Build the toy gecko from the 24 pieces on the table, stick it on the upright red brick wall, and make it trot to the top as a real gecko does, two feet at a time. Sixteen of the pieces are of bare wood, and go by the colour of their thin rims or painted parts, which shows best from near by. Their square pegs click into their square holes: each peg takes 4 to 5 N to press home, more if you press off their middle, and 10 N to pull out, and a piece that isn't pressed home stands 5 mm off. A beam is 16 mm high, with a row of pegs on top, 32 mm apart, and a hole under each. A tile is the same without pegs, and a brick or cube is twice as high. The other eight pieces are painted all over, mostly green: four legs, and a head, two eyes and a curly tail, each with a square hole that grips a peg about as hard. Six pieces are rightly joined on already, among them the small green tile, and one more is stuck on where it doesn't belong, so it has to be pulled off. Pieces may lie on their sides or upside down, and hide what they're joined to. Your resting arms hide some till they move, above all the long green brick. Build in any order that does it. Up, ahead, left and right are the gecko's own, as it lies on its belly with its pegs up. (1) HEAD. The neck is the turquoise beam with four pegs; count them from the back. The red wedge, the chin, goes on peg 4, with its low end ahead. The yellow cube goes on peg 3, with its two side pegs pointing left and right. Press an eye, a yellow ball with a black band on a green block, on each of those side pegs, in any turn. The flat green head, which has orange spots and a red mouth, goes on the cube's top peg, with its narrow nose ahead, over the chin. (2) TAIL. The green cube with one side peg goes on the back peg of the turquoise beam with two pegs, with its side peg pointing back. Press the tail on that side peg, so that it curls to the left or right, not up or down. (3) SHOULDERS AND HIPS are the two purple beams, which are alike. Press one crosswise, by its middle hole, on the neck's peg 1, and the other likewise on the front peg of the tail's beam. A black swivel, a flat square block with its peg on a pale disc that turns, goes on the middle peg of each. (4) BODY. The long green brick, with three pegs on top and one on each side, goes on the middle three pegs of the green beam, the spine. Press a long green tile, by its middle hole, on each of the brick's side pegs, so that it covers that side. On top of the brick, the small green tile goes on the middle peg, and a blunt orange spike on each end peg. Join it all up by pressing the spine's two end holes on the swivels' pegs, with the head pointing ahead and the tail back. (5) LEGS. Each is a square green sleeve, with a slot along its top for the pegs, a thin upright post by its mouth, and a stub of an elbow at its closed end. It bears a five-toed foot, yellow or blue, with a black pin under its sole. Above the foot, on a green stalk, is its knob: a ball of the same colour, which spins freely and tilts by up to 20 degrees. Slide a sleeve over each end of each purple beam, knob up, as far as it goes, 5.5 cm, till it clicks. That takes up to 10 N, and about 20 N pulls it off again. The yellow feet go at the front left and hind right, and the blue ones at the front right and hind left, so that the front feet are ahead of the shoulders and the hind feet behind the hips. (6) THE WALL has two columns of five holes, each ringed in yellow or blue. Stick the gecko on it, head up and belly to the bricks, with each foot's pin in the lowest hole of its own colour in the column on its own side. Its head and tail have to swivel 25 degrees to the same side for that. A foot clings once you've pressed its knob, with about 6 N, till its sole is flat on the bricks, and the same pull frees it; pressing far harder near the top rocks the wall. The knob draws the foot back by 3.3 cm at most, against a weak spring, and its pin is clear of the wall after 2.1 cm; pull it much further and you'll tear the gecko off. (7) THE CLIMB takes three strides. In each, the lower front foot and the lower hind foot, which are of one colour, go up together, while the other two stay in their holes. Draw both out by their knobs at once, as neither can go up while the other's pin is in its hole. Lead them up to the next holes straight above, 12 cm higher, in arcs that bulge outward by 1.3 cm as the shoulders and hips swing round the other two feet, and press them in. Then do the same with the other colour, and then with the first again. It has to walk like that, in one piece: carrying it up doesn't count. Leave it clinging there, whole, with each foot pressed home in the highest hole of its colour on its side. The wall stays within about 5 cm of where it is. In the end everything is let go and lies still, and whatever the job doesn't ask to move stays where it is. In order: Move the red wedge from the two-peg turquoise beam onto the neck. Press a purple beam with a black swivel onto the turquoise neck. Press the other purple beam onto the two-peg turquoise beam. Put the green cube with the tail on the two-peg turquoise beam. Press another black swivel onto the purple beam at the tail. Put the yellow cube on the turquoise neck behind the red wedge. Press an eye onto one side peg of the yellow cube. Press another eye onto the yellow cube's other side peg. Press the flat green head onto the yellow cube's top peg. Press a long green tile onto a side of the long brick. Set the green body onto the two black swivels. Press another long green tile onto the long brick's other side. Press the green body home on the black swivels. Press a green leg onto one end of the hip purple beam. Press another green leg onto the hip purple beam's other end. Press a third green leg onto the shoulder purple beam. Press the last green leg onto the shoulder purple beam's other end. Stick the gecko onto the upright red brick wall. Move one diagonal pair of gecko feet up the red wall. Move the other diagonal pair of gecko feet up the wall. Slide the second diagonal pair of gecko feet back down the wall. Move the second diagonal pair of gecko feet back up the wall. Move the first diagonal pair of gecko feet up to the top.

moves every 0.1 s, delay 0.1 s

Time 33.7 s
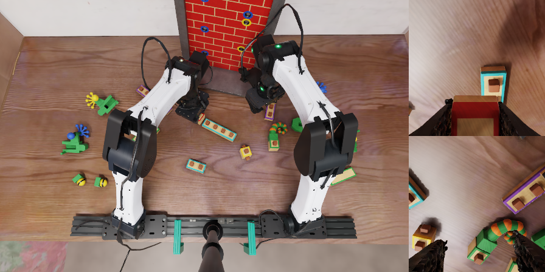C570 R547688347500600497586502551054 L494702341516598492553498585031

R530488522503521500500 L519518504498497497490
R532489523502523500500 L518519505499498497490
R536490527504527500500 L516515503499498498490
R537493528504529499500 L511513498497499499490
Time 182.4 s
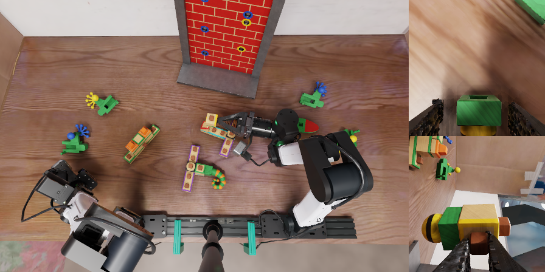C570 R509678328402501521495401484013 L390716290458580543572500570050

R500497501 L501502501
R500497501 L501502501
R500497501
R500497501
R499497501
R499497501
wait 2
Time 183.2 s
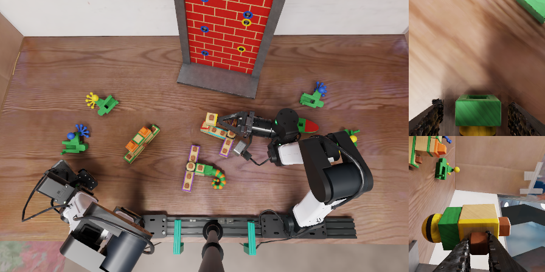C570 R509677328402501521495401484013 L391716290458580543572500570050

hold
hold
L500500501500500500468
L499499500500500500468
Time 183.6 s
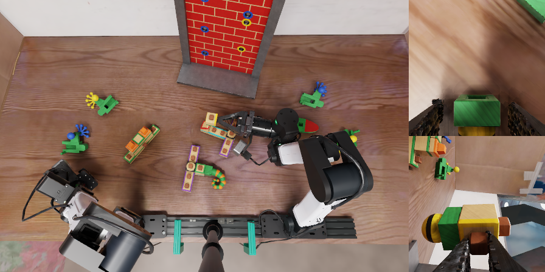C570 R509677329402501521495401484013 L391716291459580543572500569034

L499499500500500500485
L499499500500500500491
L499499500500500500491
L499499500500500500491
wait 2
L500482500
L500466500
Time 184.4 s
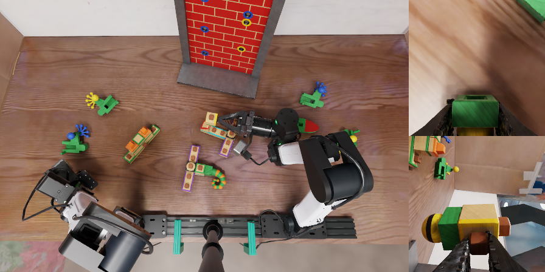C570 R509677329402501521496401483013 L391717290460581543572499569028

L505456505499499498490
L505449514499498497490
L517452518497496491490
L526454518496494487490
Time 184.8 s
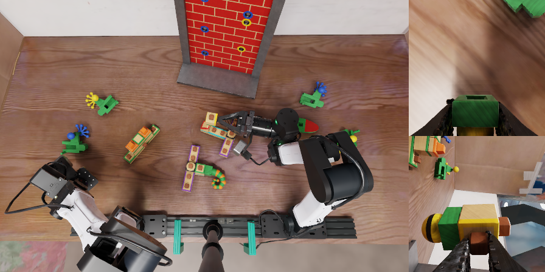C570 R509677329402501521495401483013 L399708290470588537573496569028

L527458518497492488490
L525463518498491490490
L525469516498490490490
L514477512499491494490
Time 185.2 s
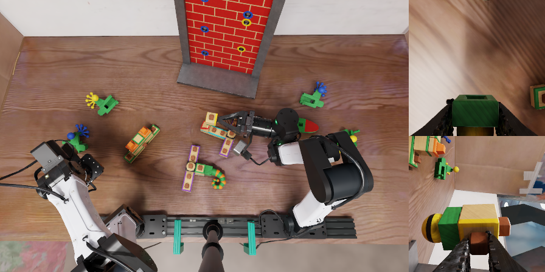C570 R509677329402501521495401484013 L411697295486595529570489570029

L515477513500491494490
L523476513498493492490
L530473516498493490490
L520478515500493493490
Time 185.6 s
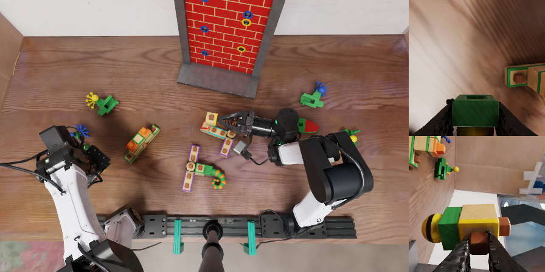C570 R509677329402501521495401484013 L421690297496598521566487574029

L522479515500493492490
L529478514498493489490
L536474517498494487490
L527478516500494490490
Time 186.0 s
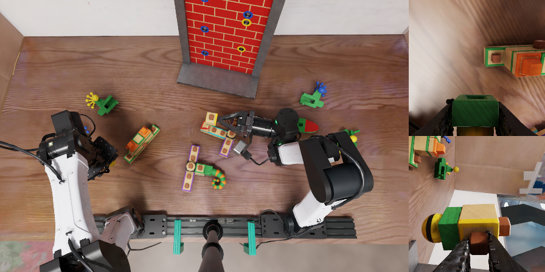C570 R509677329402501521495401484013 L429686300503599516562486577029

L528479516500494489490
L533479515499494488490
L539476517498494486490
L530480514499494488490
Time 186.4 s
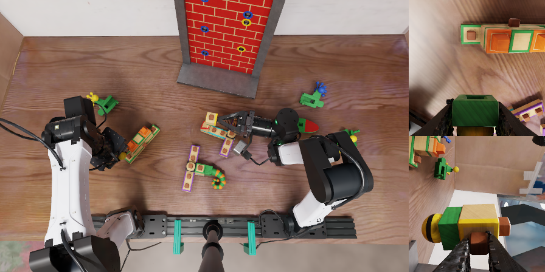C570 R509677329402501521495401484013 L438681303513599511558483580029

L531480514499494488490
L536479514498494487490
L542476516497495485490
L533481513498495487490
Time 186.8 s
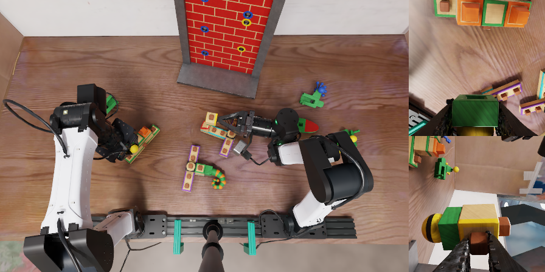C570 R509677329402501521495401484013 L448676307523597508553480582029

L533481512497494487490
L537479512496495486490
L544476515496495484490
L534480511497495486490
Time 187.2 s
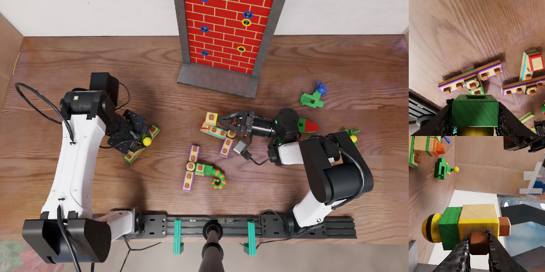C570 R509677329402501521495401484013 L459672311534594504548478585029

L535480510496495486490
L538479511495495485490
L545477513494496483490
L534481509495496486490
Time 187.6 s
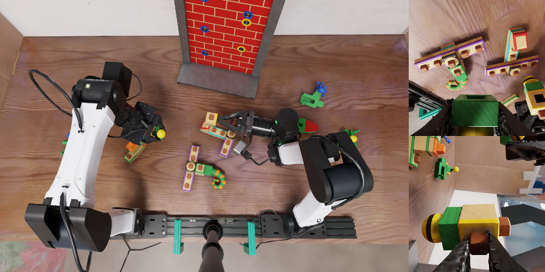C570 R509677329402501521495401484013 L471668315546589500542477588029

L535481509495495485490
L539479511495495483490
L544477514495496481490
L547477514493495480490
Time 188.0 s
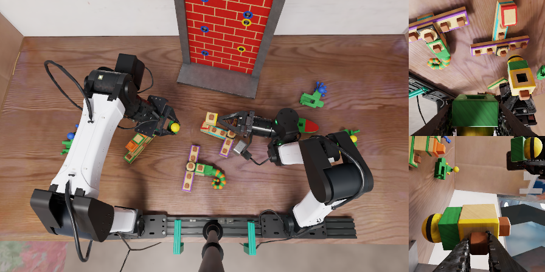C570 R509677329402501521495401484013 L482664318558582498536477590029

L548477514492495478490
L542479511491495480490
L539481509490496479490
L537482509490496479490
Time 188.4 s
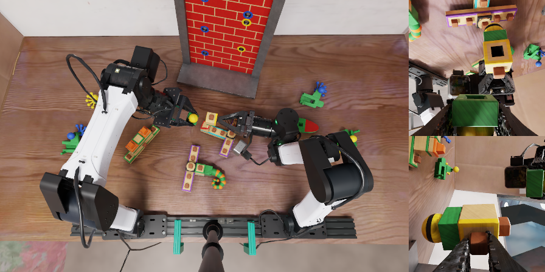C570 R509677329402501521495401484013 L493662323569572496529477593029

L533483506491497481490
L526492502490497483490
L519501500489498485490
L514507497488499488490
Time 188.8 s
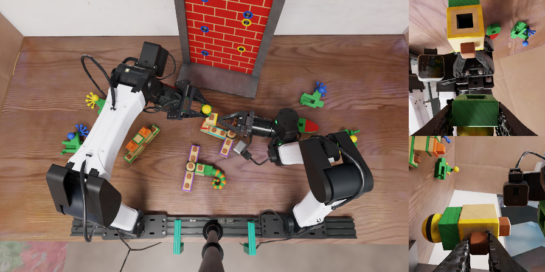C570 R509677329402501521495401484013 L502659327582558497521475595029

L511505496490500491490
L508504496493500493490
L506505496495501495490
L504507496495501496490
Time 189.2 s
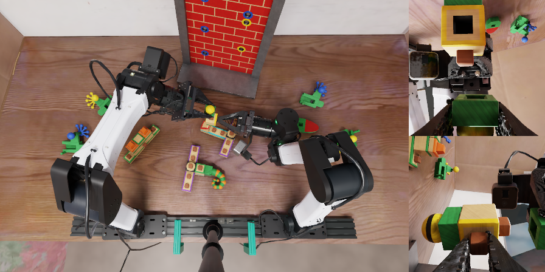C570 R509677329402501521495401484013 L504662328584553496518480596029

L504507497496501497490
L504508497497501497490
L503506497497501497490
L503503496497502497490
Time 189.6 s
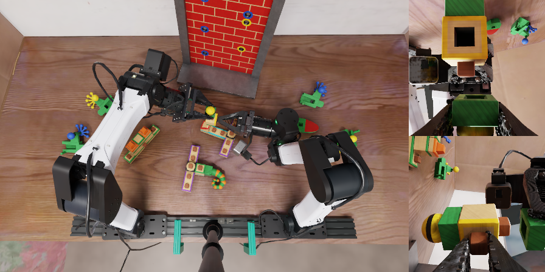C570 R509677329402501521495401484013 L504664328585553496518480596029

L503501496497502497490
L503500496497501497490
L503499496498501497490
L503499496498501497490
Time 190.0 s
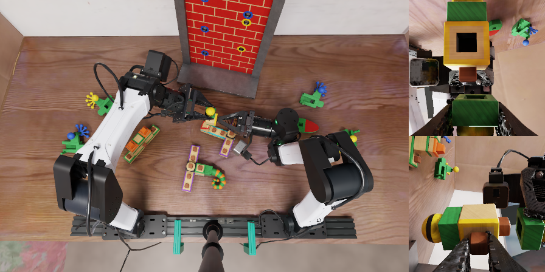C570 R509677329402501521495401484013 L504665328585553495518481597029

L503499496498502497490
L503498496498502497490
L503498496498502497490
L503498496498502497490
L503498496498501497490
L503498496498501497490
L503498496498501497490
L503498496498502497490
R501500500 L503500496498502498490
R502501500 L504501496497502498490
L504503496497502498490
R502501500 L504504495497502499490
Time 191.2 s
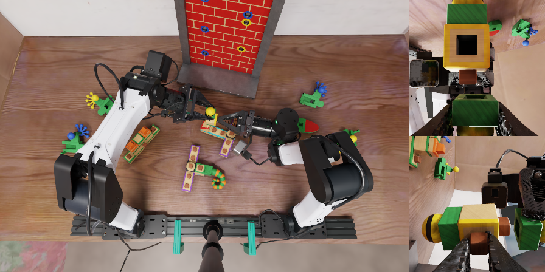C570 R509677329402501521495401484013 L504665328585553495518481597029

R503501501 L504504495497503499490
R503501501 L504505495497503499490
R503501501 L503504497498502499490
R503501501 L503501497
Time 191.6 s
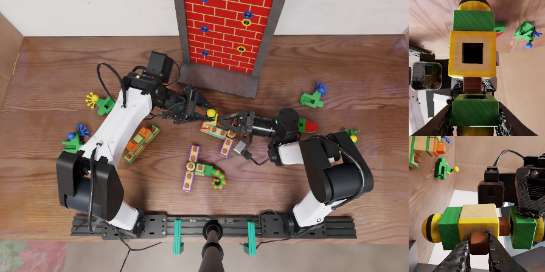C570 R509677329402501521495401484013 L505667328584553493518484597029

R503501501 L503499497
L503500497
L503500497
L502500497
L502500497
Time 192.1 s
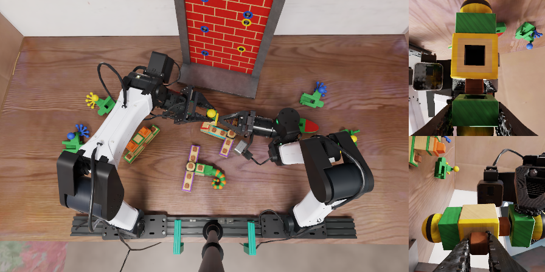C570 R510677329402501521495402483013 L505667328584553493519484597029

L502500497
L502500497
L502499497
L502500497
L502499498
L502499498
L502499498
L502499498
L502499498
L501499499
L501499500
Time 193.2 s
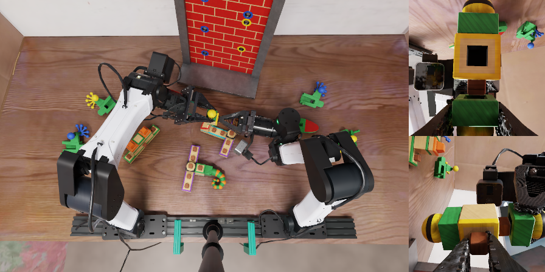C570 R510677329402501521496402483013 L505667327584553492519484597029

R500502500499500499490
L500499501
hold
L500499501
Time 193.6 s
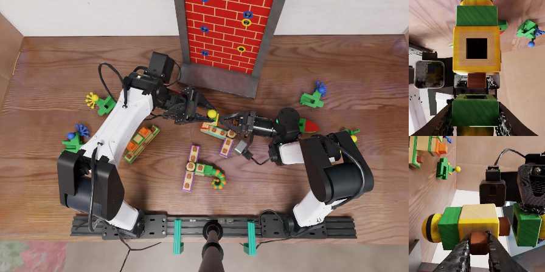C570 R510677329402502521495401485013 L505667327585552492520484597029

L500498501
R500498499 L500498501
R500497499 L500498501
R500497499 L500498501
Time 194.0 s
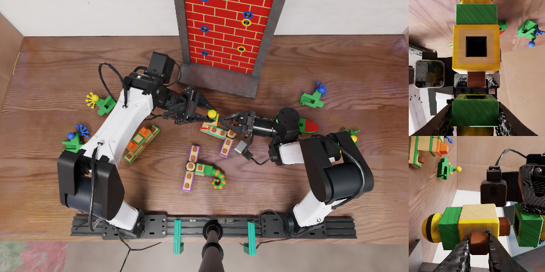C570 R510678329402502521495401485013 L505667327585552492520484597029

R500497499 L500498501
R500497499 L500498502
R500497499 L500497502
R500497499 L500497502
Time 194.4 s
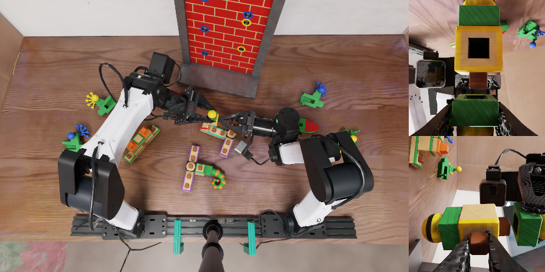C570 R510678329402502521495401485013 L505668327585552491520485597029

R500498499 L500496502
R500499500 L500496502
L500496502
L500496502
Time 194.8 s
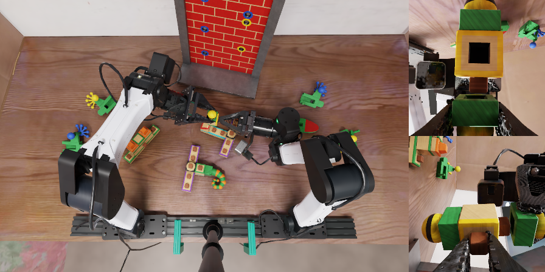C570 R510677329402502521495401484013 L506668327585552491520485597029

L499498502
L499499502
L499500502501500499490
L499501502501501498490
L499504503500501499490
L499506503
L499507503498500500490
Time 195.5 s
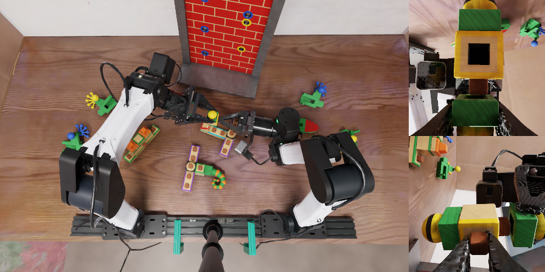C570 R510677329402502521495401484013 L506668327585551490521484597029

L499506503
L499508503498499501490
L498509504498499502490
L498508504498499502490
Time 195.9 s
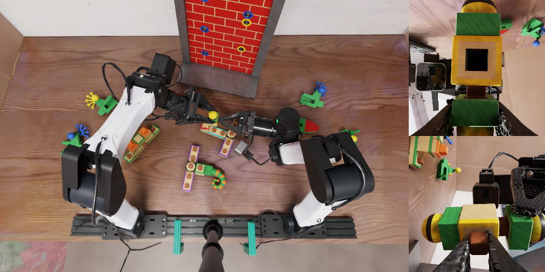C570 R510677328402502520495401484013 L506669327586550488522486597029

L498508504
L497508503499499503490
L497508503499499503490
L497508503499499503490
L497508503499498503490
L497508503499498503490
L497508503499498503490
L497508503499498503490
L497508503499498503490
L497508503499498503490
L497509503499498503490
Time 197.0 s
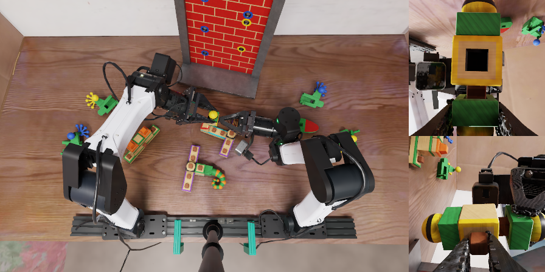C570 R510677329402502521495401484013 L506669327586549488522486597029

L497509502498498503490
L497509501498499503490
L497509501498499503490
L497507501498498503490
R500502499499500500490 L496505502499498503490
R500503500 L496503502
R501504500498501499490 L495502502500498502490
R501505500 L495500502
R501505501 L495498502501498501490
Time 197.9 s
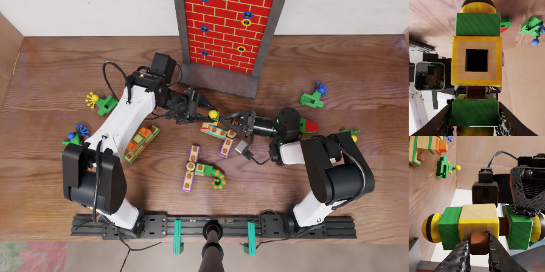C570 R510677329402502521495401484013 L506669328586550488522485596029

R501505501 L495497502
R501505500 L495497502
R500505500 L496497502
R500505500 L496497502
R501505500497501499490 L496497501
R501505500497501499490 L496497501
R501504500 L496497501
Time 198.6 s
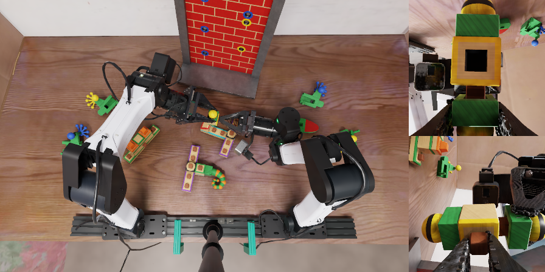C570 R510678329402502521494401484013 L506669328586550489521485597029

R501504500 L496497501
R500503500 L496497501
R500503500 L497497501
R500503500 L497497501
R501503500 L497497501
R501503500 L497497501
R501502500 L497497500
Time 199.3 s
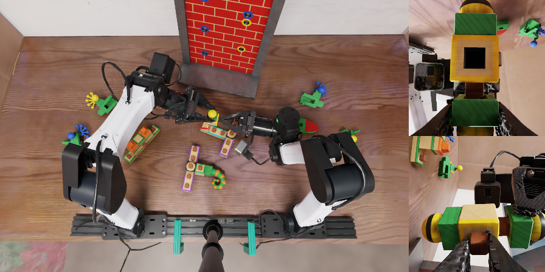C570 R510678329402503522494401485013 L506669328586550489521485597029

R501502500 L498497500
L498497500
L498497499
L499496499
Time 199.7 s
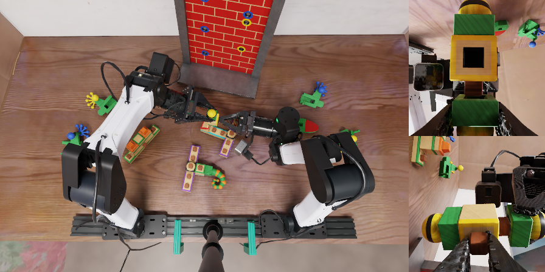C570 R510678329402503522494401486013 L505669328586550490520485597029

L499496498
L500498498
L500499498500500500490
L501501498499501500490
L501502497
L501503498
L501504498498501501490
L501507499
L502509500497501501490
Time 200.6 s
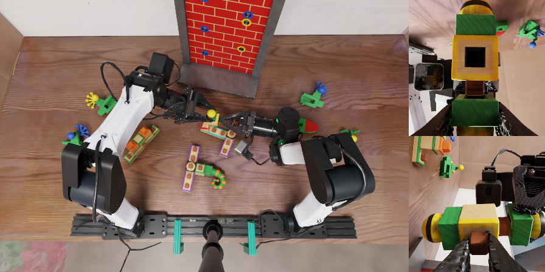C570 R510679329403503522493401486013 L505669328586550489520486597029

L502510501
L502510501
R499498500 L502509501
R499498500 L501509500
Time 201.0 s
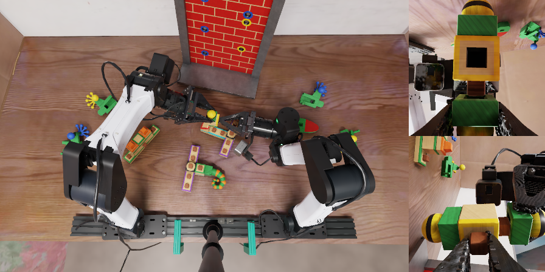C570 R510679329403504523493401487013 L505670328586550489520487597029

R499498500 L501509501
R500498500 L501509500
R500498500 L501509500
L501509500
R499498500 L501509500
R499498500 L501509500
R500498501 L501509500
R500498501 L501508500
R500498501 L500508500
R499498501 L499508501499500503490
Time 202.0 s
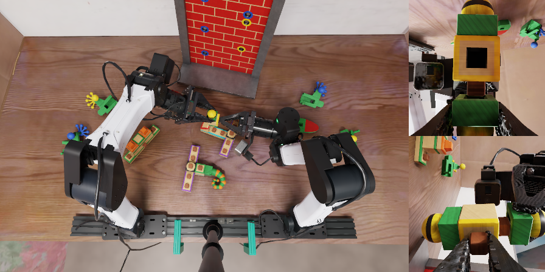C570 R511679329403504523493401488013 L506670328586549488521487597029

R499497501 L499508501499500503490
R499498501 L499508501499500503490
R500497501 L499507500499499503490
R500497501 L499507500499499503490
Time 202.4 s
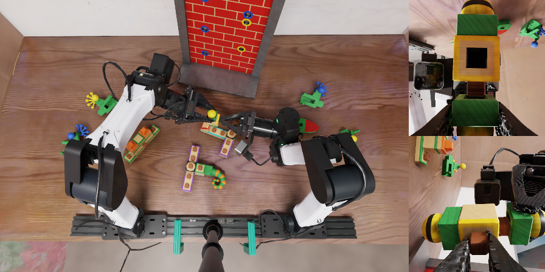C570 R511679329403504524493401488013 L506670329587548488521487597029

R500497501 L499507500499499503490
R499497500 L499506500499499503490
R499497500 L499506500499499503490
R499497500 L499506500499499503490
R500497501 L499506500499499503490
R500497501 L499506500499499503490
R499497500 L499506500499499503490
R499497500 L499506500499500503490
R499497500 L499506500499500503490
R500497500 L499506500
R499497501 L500503499500500502490
R499496500 L500501499
R499496501503499500490 L501499498502500501490
R499495501503499500490 L502496498
R499494501503499500490 L503494497503501500490
R498494500503499501490 L503492496503501499490
R498493500503499501490 L503491496503501499490
R498494499503499501490 L503491495503501499490
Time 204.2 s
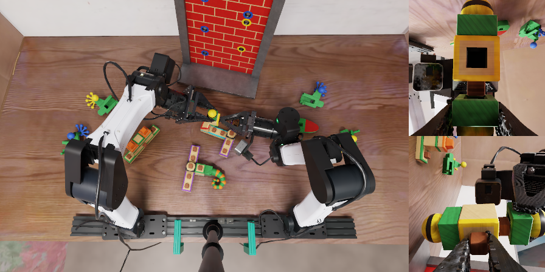C570 R511680330403504525492401487013 L506671329587549489520486597029

R498495499 L503493495
R498495499 L503493495
R498496498 L502494495
R498496498 L502494494
